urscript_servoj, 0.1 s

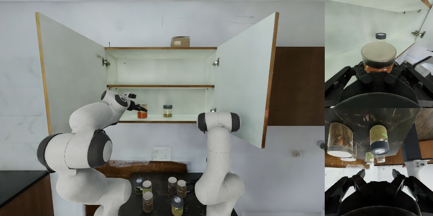R joints 16 6 -37 -166 79 108 -34, 289 -185 200, 20 90 -40, -97 23 3, 85. L joints -3 -44 -1 -132 -56 133 18, 452 143 761, 66 -64 -39, -69 -72 0, 78. Camera -577 21 919, 99 -3 -14, -3 -100 0
servoj([0.2707, 0.1092, -0.6434, -2.8982, 1.3702, 1.8888, -0.6004]) # right
rq_move(0) # right
servoj([-0.0478, -0.7718, -0.0230, -2.3008, -0.9711, 2.3281, 0.3073]) # left
rq_move(21) # left

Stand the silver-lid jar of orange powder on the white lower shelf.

servoj([0.1950, 0.4147, -0.6038, -2.8806, 1.5842, 1.7585, -0.9043]) # right
servoj([-0.0014, -0.4764, -0.1398, -2.0977, -0.9429, 2.5094, 0.2273]) # left
rq_move(103) # left
